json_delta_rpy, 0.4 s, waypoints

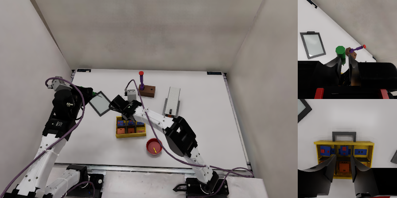R 344 99 93, 59 10 -80, 11 -99 -4, 32. L 345 277 319, 96 10 -25, 25 -71 65, 16. Camera -127 -36 968, 56 3 -83, 4 -100 -1

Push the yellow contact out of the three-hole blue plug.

{"right": {"position": {"x": 36.1, "y": -141.0, "z": 49.0}, "rotation": {"roll": -0.7, "pitch": -6.0, "yaw": -10.8}, "grip": 0.36}, "left": {"position": {"x": 84.3, "y": -139.3, "z": -11.1}, "rotation": {"roll": 26.8, "pitch": 2.6, "yaw": -14.6}, "grip": 0.00}}
